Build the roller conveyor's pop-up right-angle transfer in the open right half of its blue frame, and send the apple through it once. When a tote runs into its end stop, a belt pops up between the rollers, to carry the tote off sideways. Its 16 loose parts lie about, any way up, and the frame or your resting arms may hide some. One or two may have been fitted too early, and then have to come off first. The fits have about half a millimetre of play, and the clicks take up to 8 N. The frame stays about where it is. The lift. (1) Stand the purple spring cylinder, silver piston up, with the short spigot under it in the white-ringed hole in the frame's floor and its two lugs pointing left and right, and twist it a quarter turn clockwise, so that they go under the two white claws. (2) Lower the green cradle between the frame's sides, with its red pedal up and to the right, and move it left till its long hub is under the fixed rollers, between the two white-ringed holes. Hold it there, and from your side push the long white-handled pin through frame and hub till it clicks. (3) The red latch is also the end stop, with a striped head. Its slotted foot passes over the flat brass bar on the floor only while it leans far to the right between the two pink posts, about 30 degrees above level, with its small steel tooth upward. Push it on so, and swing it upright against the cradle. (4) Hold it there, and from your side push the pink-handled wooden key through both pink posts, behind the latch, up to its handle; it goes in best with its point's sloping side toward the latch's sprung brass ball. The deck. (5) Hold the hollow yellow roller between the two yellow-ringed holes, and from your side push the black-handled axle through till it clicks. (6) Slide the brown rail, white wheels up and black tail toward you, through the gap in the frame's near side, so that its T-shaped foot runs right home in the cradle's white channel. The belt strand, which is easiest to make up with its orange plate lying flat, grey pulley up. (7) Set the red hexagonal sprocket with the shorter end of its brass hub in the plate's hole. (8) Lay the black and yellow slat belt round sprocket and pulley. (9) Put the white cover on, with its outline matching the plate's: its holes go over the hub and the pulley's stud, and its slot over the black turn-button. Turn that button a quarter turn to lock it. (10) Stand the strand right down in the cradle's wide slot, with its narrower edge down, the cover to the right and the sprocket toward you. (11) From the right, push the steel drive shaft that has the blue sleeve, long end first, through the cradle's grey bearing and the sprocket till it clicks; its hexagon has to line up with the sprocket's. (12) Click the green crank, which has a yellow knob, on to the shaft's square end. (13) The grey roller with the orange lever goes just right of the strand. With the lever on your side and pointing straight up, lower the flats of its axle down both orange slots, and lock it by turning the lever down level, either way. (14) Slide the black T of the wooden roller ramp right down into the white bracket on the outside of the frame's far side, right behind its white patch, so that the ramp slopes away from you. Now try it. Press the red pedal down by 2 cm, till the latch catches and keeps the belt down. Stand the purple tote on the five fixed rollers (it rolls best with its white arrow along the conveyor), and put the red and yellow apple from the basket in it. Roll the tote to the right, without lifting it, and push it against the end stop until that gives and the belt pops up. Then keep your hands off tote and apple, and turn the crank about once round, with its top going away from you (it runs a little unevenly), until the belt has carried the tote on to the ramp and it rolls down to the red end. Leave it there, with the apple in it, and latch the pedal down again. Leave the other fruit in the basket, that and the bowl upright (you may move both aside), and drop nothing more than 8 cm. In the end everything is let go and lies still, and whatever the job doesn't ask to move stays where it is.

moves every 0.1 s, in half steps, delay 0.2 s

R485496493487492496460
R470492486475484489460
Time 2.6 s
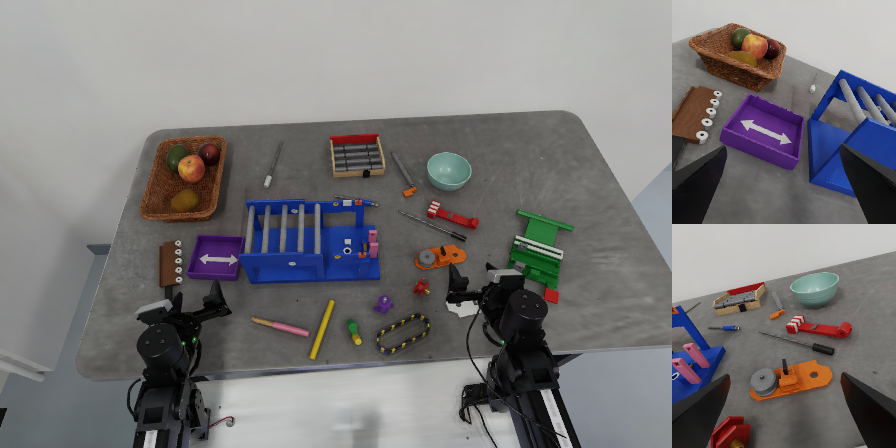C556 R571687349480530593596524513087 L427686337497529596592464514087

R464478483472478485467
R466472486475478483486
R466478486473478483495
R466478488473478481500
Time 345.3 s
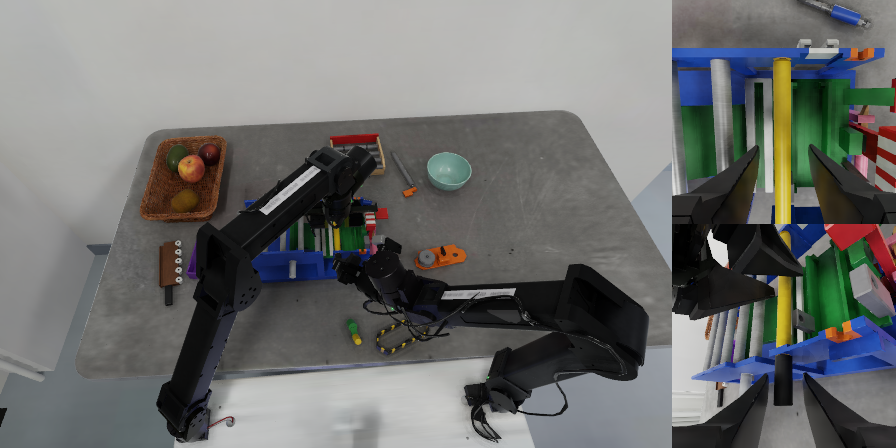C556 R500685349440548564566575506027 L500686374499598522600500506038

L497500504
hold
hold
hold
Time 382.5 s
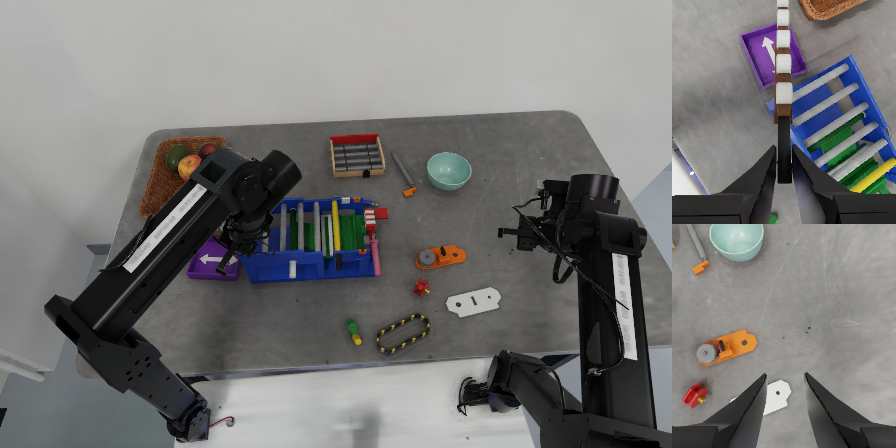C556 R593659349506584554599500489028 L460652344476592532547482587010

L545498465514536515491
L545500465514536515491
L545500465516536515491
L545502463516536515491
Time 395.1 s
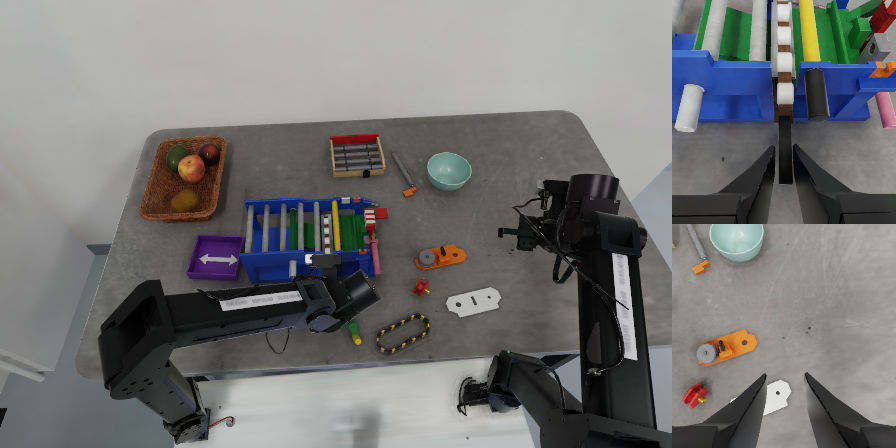C556 R593659349506584554599500489028 L496692341498575566600498505018

hold
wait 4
L501482484
L502462468
L500448455502496500500
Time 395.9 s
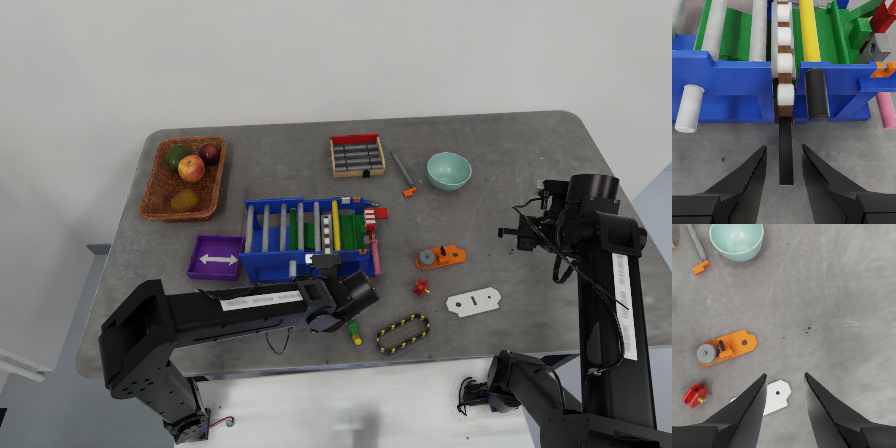C556 R593659349506584554599500489028 L496691341498575566600499505025

L498446453
L495440450
L493428450
L492472490512496502500
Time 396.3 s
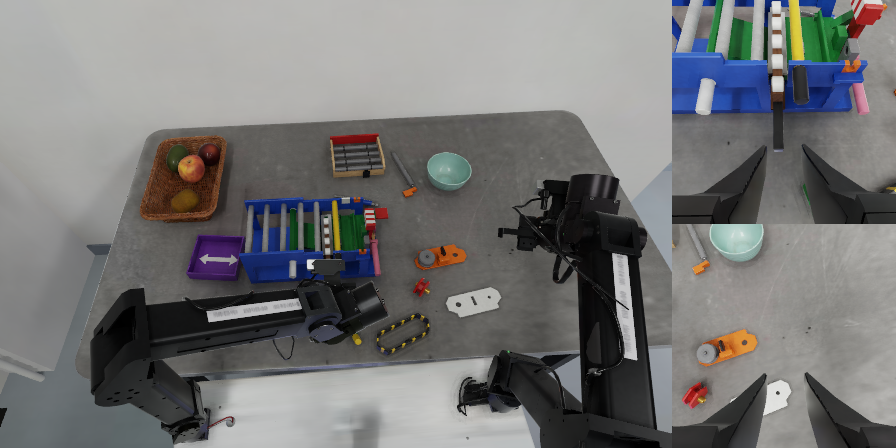C556 R593659349506584554599500489028 L498682333498574567600498505025

L491524529523496506500
L494538535519496506500
L501536514526498505500
L502534500532500504500
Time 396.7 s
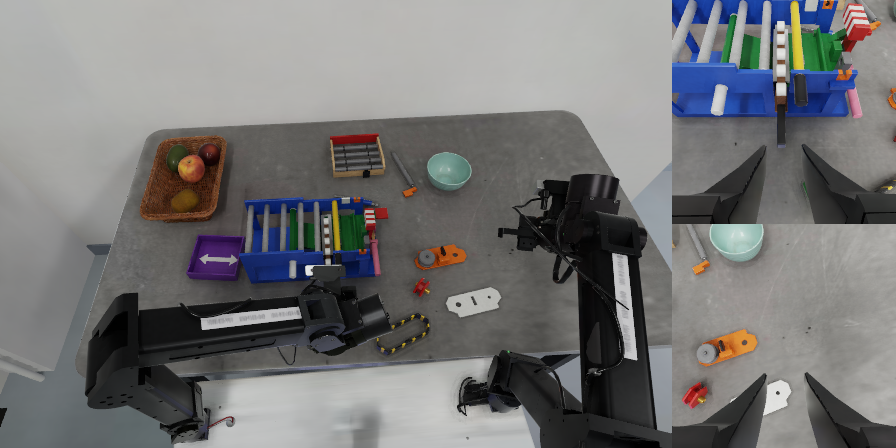C556 R593659349506584554599500489028 L497679332496569572600500506025

L499534494528500503500
L498524500518498499500
L498522502513498496500
L498526500506498499500
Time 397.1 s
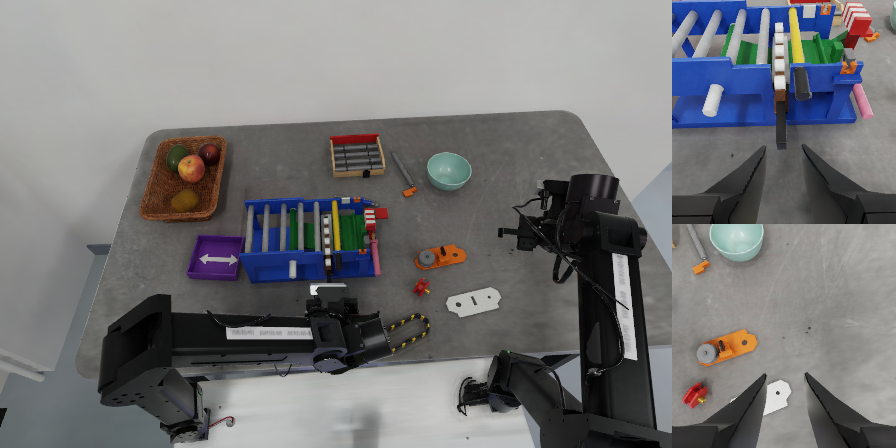C556 R593659349506584554599500489028 L497685332494557582600502505025

L498522498
L496518499504498499500
L494516499
L496516499504498499500
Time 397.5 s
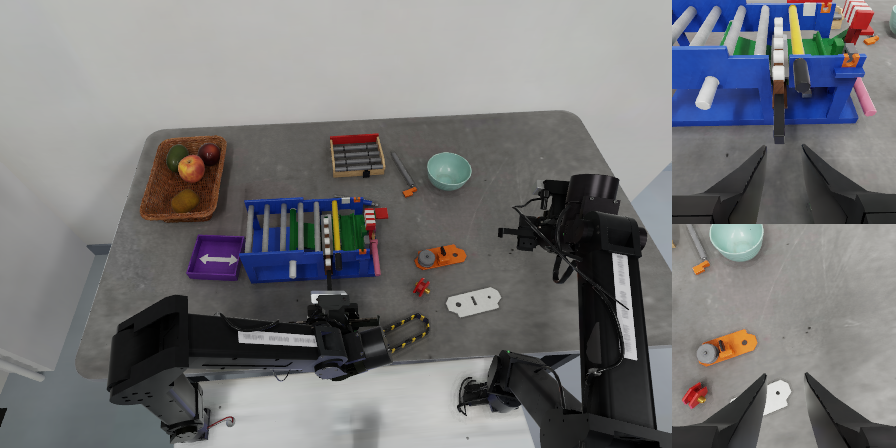C556 R593659349506584554599500489028 L497689332494554584600501506025

L496516499504500499500
L496514499
L496506499
L496502499
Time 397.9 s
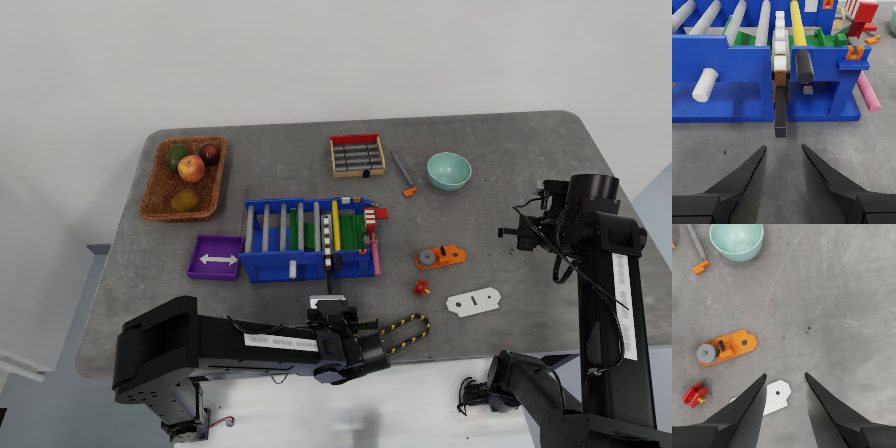C556 R593659349506584554599500489028 L497692332495552585600500506025

L496502499
L494502499
L494502501
L496502501
hold
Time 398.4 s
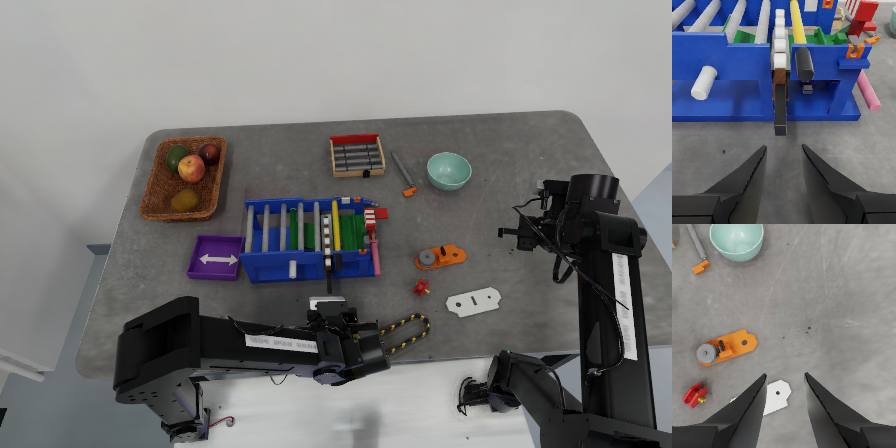C556 R593659349506584554599500489028 L497693332495551586600500506025

hold
L497500504502498500476
L497500506502498500476
L499500504502498500488
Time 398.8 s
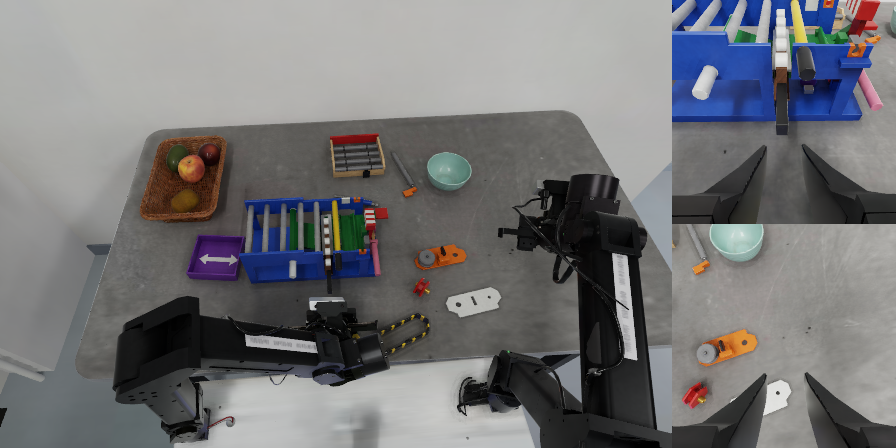C556 R593659349506584554599500489028 L497693332495551586600500506019

hold
hold
hold
hold
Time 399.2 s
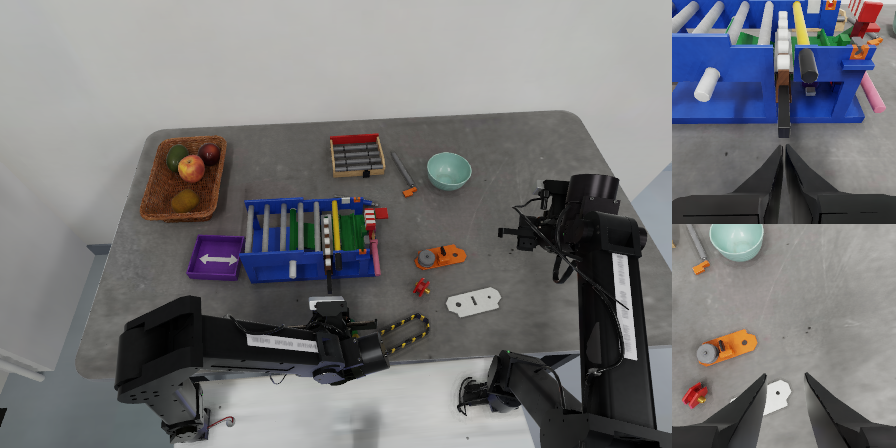C556 R593659349506584554599500489028 L497693332494550586600501507000

L501500506
L500500512
L499500514
L499500514
L499502514
L500502512
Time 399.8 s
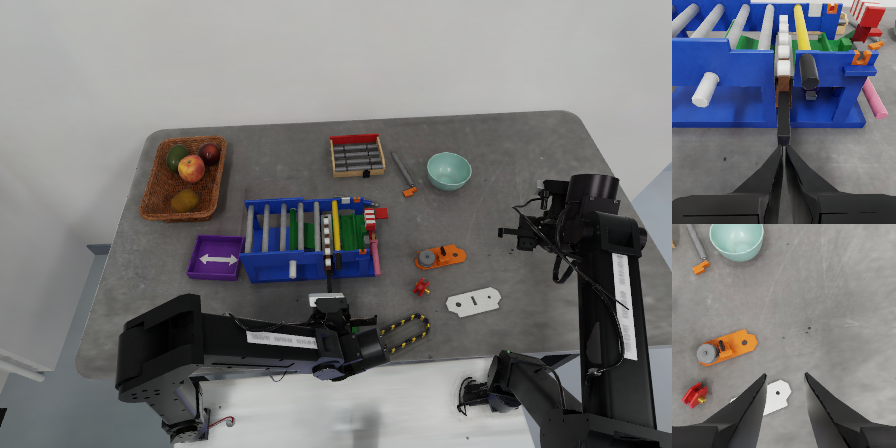C556 R593659349506584554599500489028 L496692334493550587600500507000

L500504512
L500504512
L502506511
L502506511
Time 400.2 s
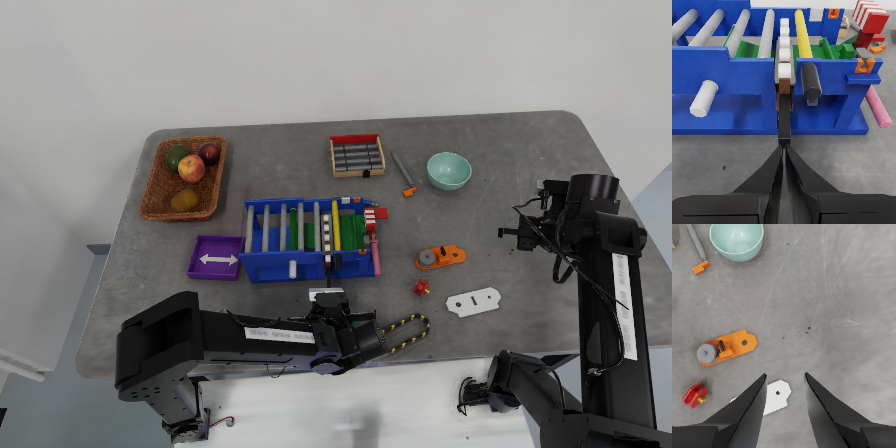C556 R593659349506584554599500489028 L496692337493549587600501508000

L502506513
L500506512
L502506513
L502504513
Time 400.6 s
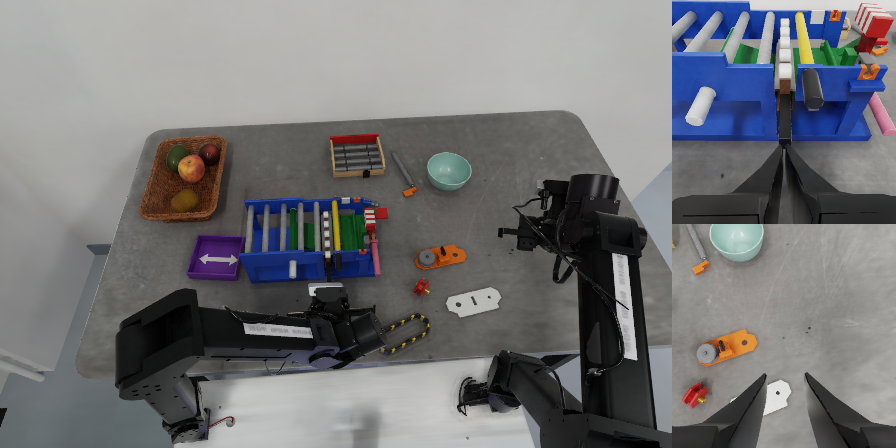C556 R593659349506584554599500489028 L496692339493549587600500508000

L502504511
L502506511
L502506513
L502506513
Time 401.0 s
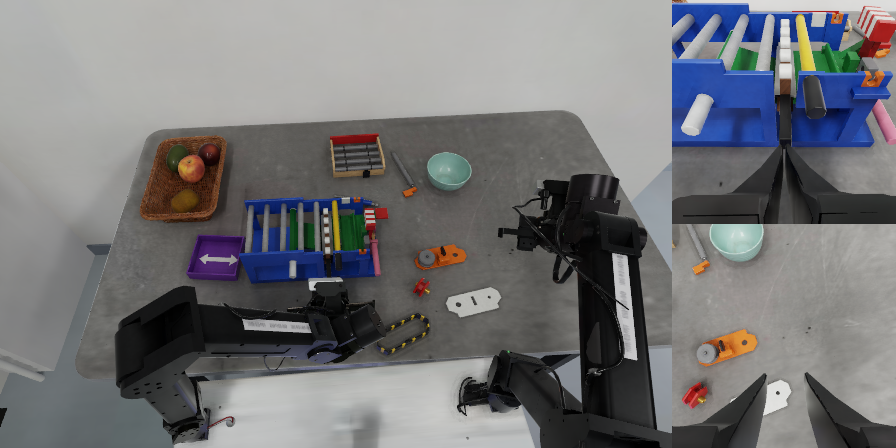C556 R593659349506584554599500489028 L496692342493549587600501508000

L502506513
L502506513
L502506511
L502506511
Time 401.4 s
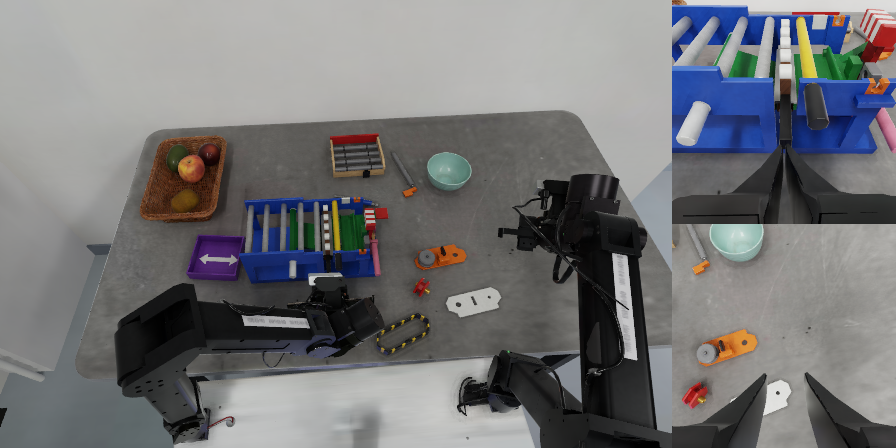C556 R593659349506584554599500489028 L496692345493549587600501508000

L502506513
L501504514
L500500500500500500500
L500500500500500500500
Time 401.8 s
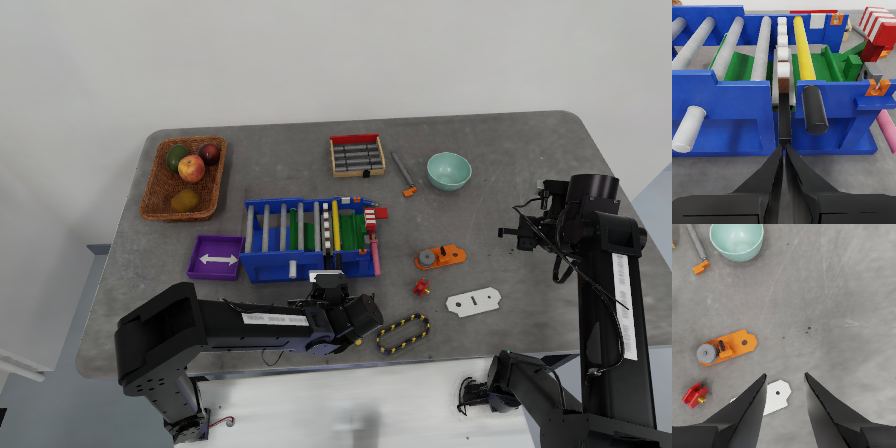C556 R593659349506584554599500489028 L496692346494550586600502506000

hold
hold
R489518504493486503525 L500500488
R476536510487474506525 L501502474
R466548510484464511515 L503502462
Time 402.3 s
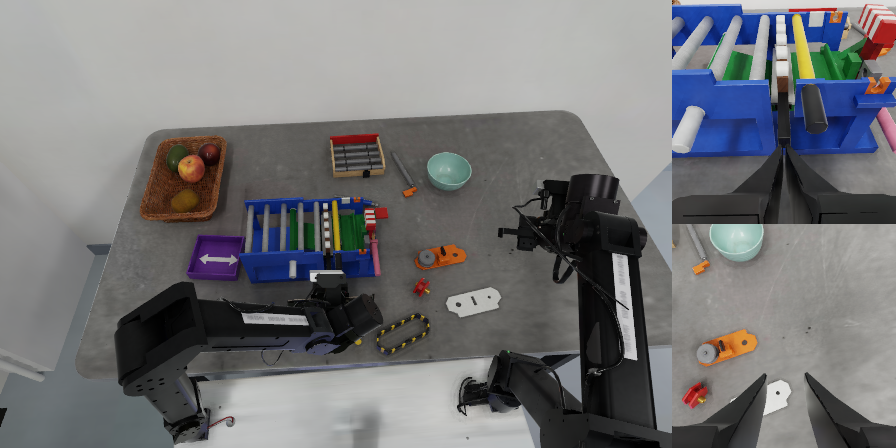C556 R593659349506584554599500489033 L496692345494550586600502506000

R462552505483462513500 L503502460499500496500
R461548503485460514500 L503502462
R461548501485460514500 L503500462
R462548499487460516500 L501502462501498496500
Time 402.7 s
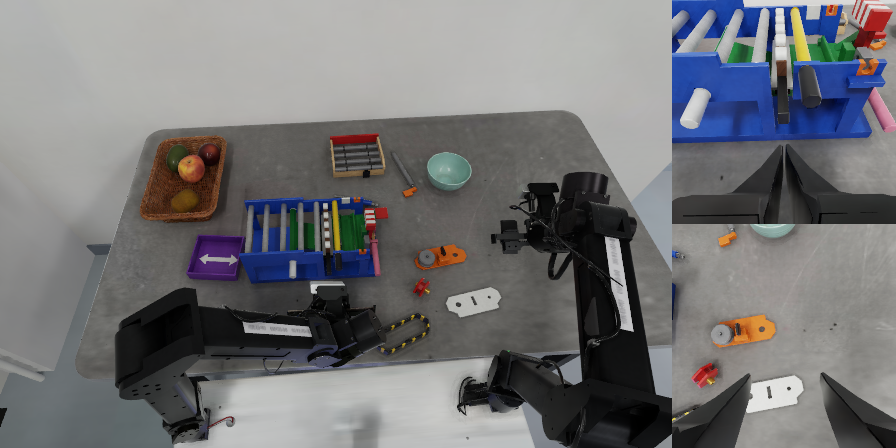C556 R588666351490588546599506509054 L496693339494550586600502505000

R460548497489460518500 L503500462
R458550495492460523500 L502494464
R456550494493462525500 L502488466
R455550492497462526500 L500484465
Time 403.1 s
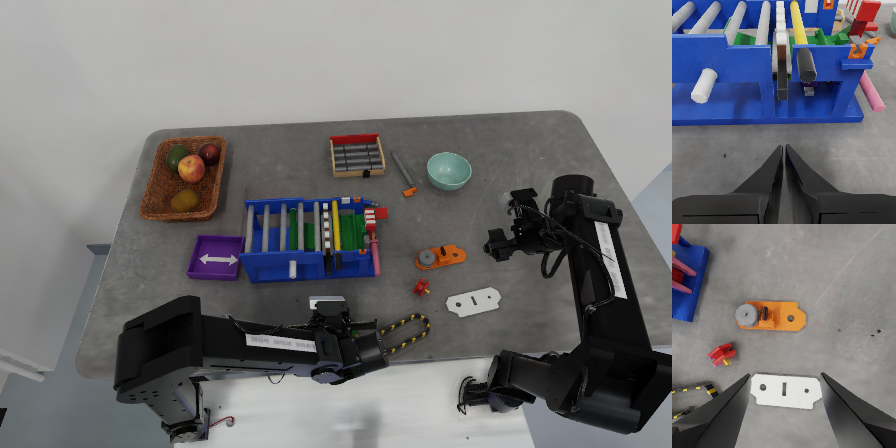C556 R582675351472590534593518531054 L497693332495550586600501505000

R455552492499462526500 L500484464
R453554488501464529500 L498490477
R454554486503466531500 L496496491
R457546482505472531500
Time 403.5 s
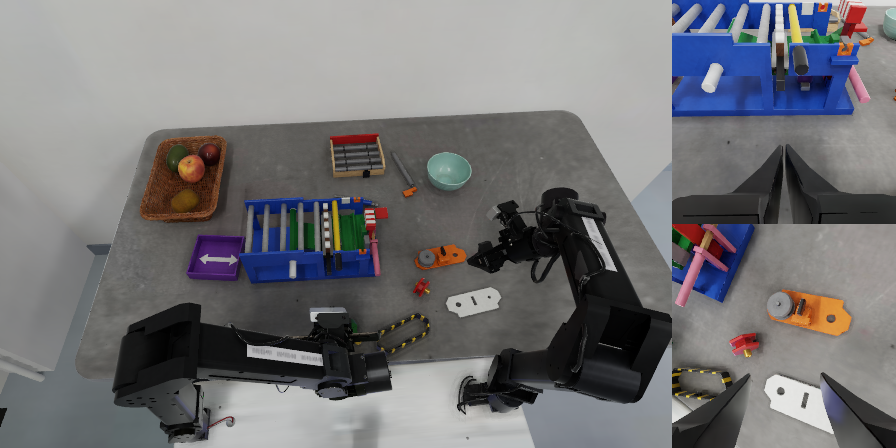C556 R574685350452585523580532550054 L498690326495550586600500506000

R460538483505476527500
R466528484506482523500
R478516488505488517500
R480512488503490515500
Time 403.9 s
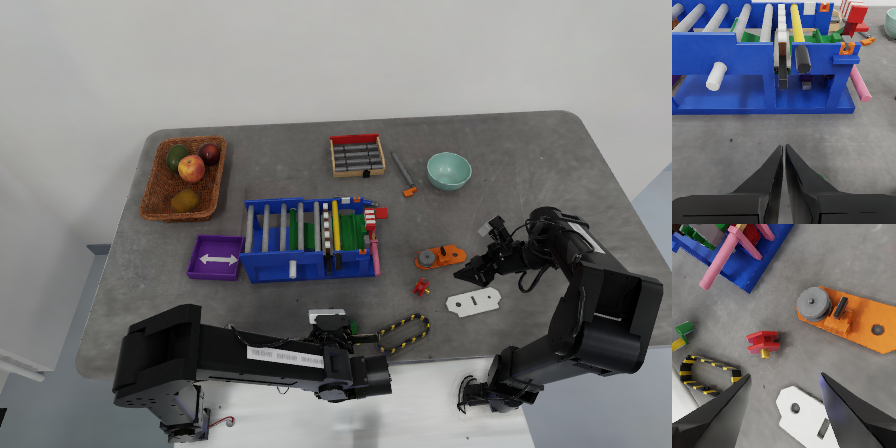C556 R568694347436575515565543562054 L497690325495550586600500506000

R480512486503492515500
R479512484501492516500
R482510487501494514500
R482508487501494514500
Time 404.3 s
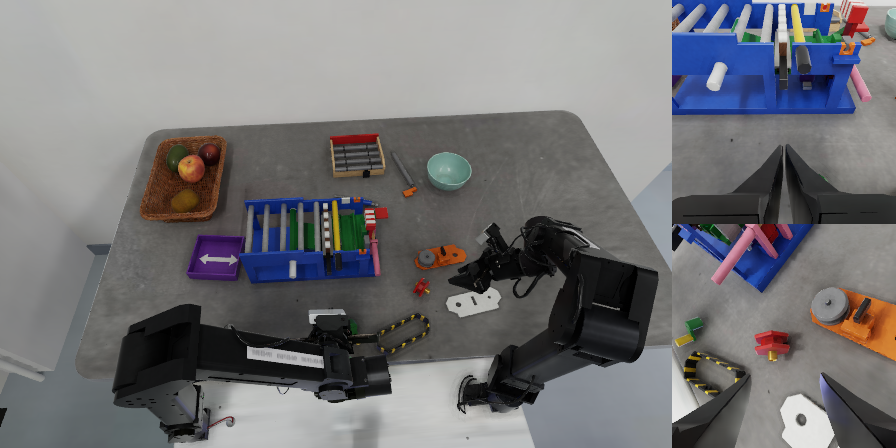C556 R565697346430570514558546567054 L497690325494550586600500506000

R484508487502494513500
R484508487502494513500
R486506489500496512500
R489502492499498508500
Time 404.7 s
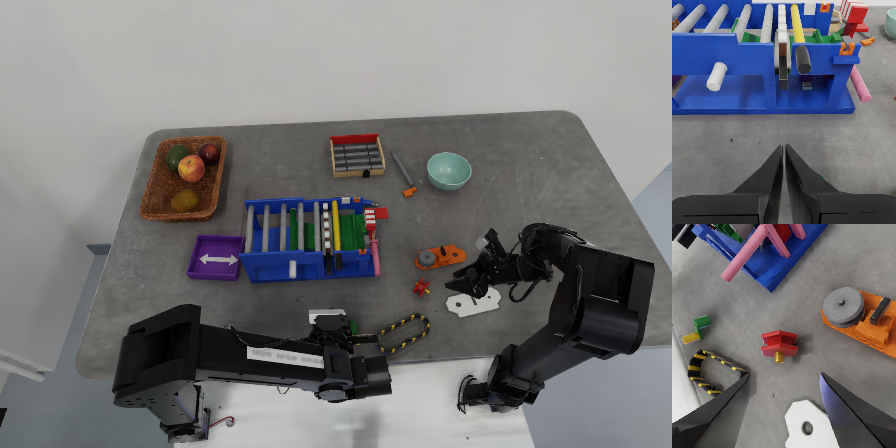C556 R563699344425565512553548570054 L497690325495550586600500506000

R491500492499500506500
R493500493
R493498493497500506500
R493498493497500506500
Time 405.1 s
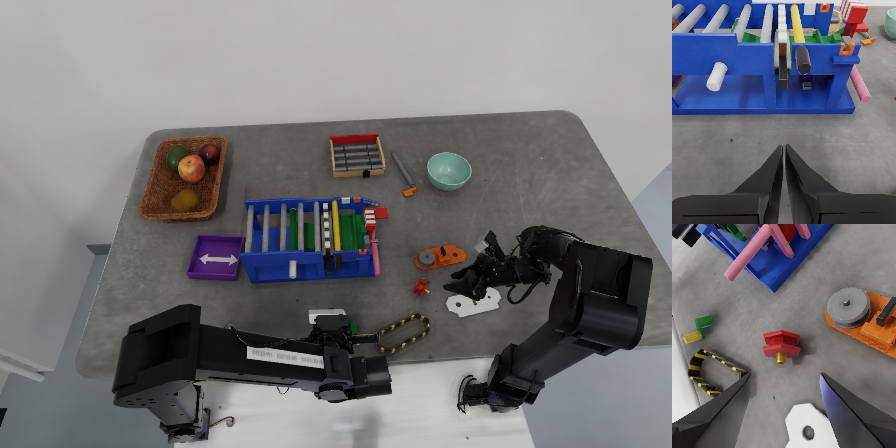C556 R562699344424564512552548571054 L497690325495550586600500506000

R493498493497500506500
R493498493
R497498495
hold
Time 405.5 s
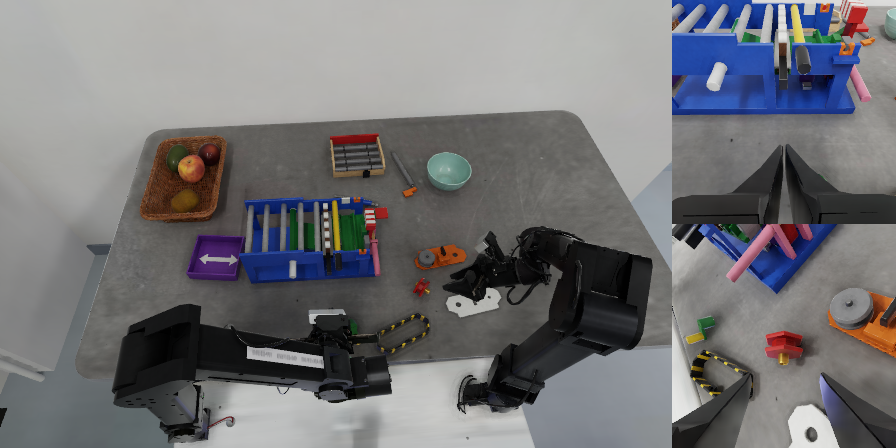C556 R562699343423563512551549571054 L497690325495550586600500506000

hold
hold
hold
R486512499500504500500
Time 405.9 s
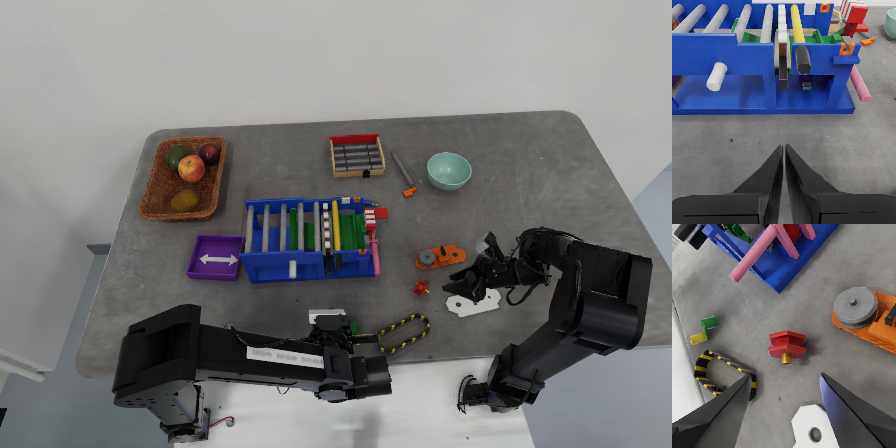C556 R562699343422562511550550570054 L497690325495550586600500506000

R473524501502508500500
R467530504502512500500
R470528509504514501500
R480518511502510498500
R485512514502506498500
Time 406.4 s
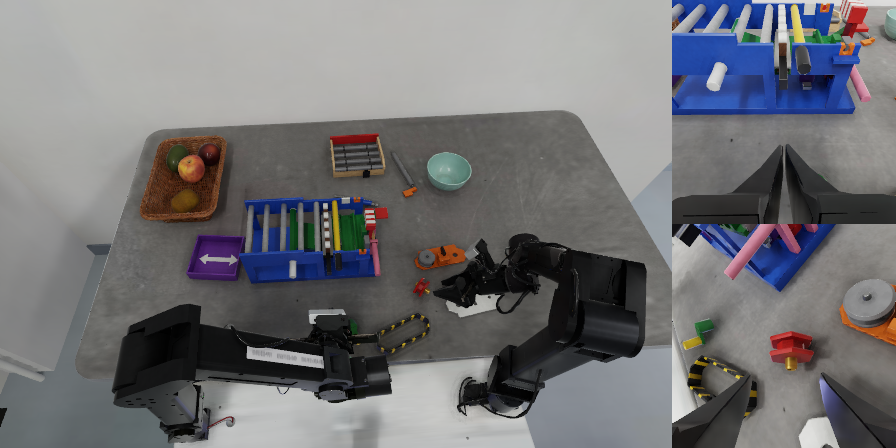C556 R557704342423562514553550568054 L497690325495550586600500506000

R488512512
R486514510
R488514508
R492512509
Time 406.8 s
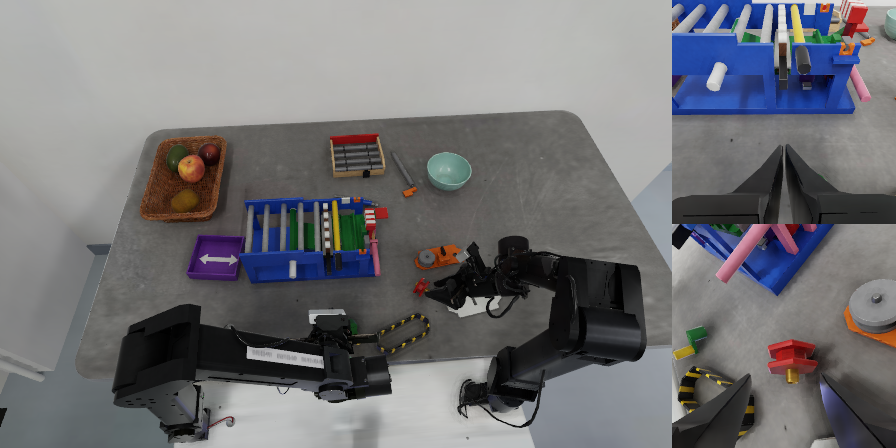C556 R553706342423561517554550567054 L497690325495550586600500506000

R492512509
R492512509
R493514507
R497510508
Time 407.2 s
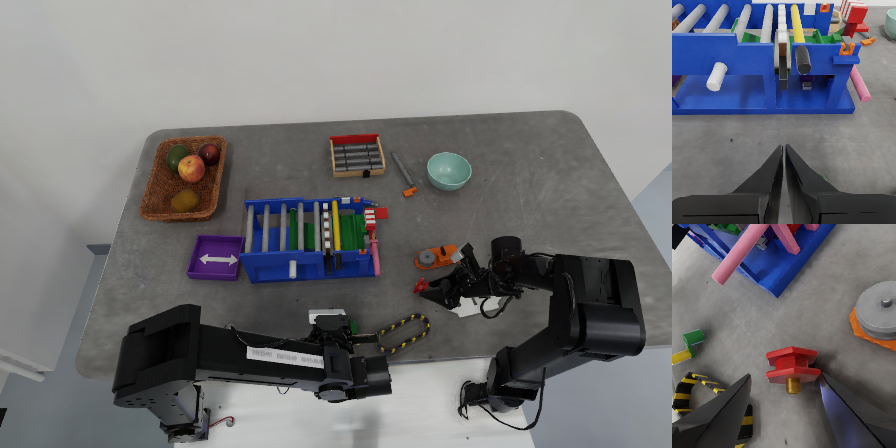C556 R550708343422561517554551567054 L497690325495550586600500506000

R501506506
R503504505
R503504505
R503504505
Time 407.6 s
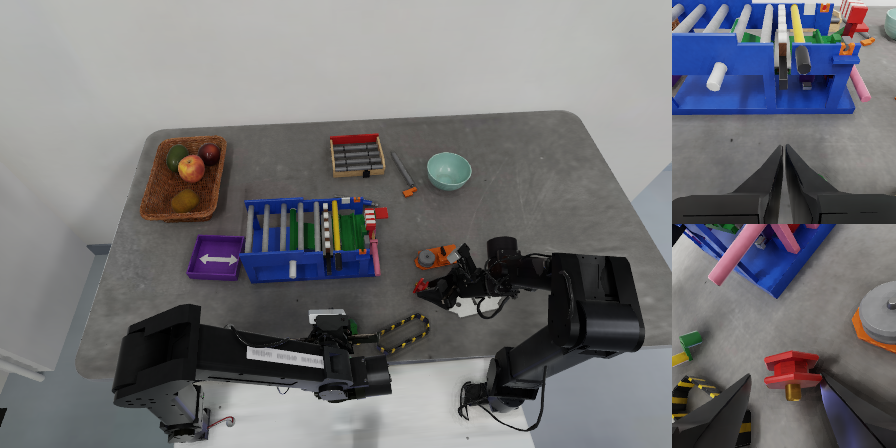C556 R549709343422561517554551567054 L497690325495550586600500506000

R503504505
R502504502
hold
hold
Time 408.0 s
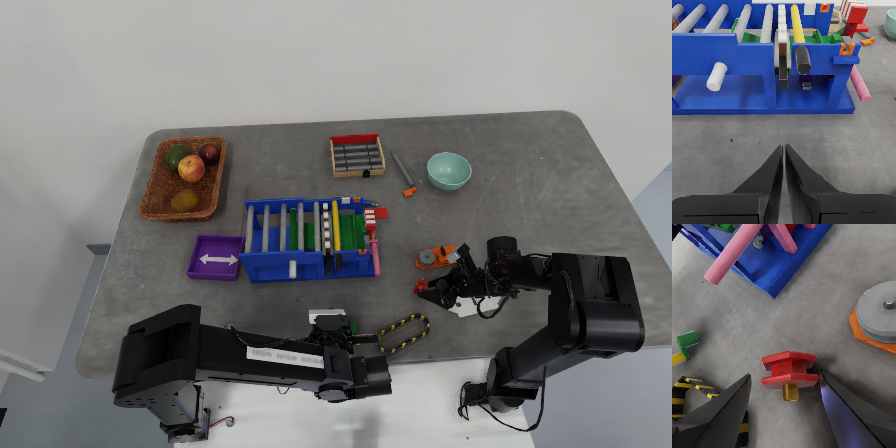C556 R550709344423562517555550567054 L497690325495550586600500506000

R502500502500500500460
R500500500500500500460
R500498500500500500460
R500500500500500500460
